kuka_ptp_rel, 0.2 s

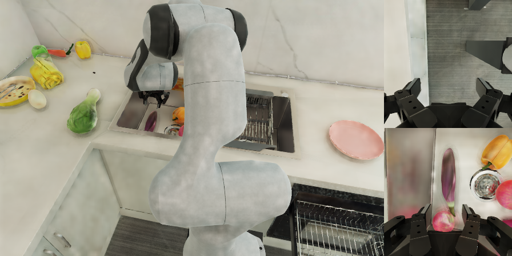R joints -73 46 13 -105 -1 160 -23, 350 -828 215, 22 -8 -97, -97 -8 -21, 48. L joints 0 -40 0 -153 -1 112 44, 329 249 542, -1 -1 -100, -100 -2 1, 85. Camera 4 -4 1006, 13 -67 -73, -98 -20 1

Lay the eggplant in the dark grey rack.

R: PTP_REL {A1 0.72, A2 4.40, A3 -0.56, A4 4.19, A5 -0.29, A6 -0.05, A7 -0.12}
R: GRIP(65.6)
